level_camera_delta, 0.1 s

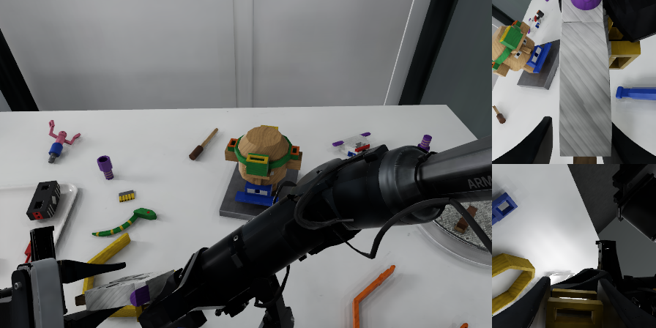R -95 359 174, -80 55 -23, -27 -67 -69, 33. L -162 372 216, 70 43 57, 18 67 -72, 35. Camera 470, -1 65 76, 100 1 0

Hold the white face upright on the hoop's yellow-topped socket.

R500499502501500500467 L506501502501500499501
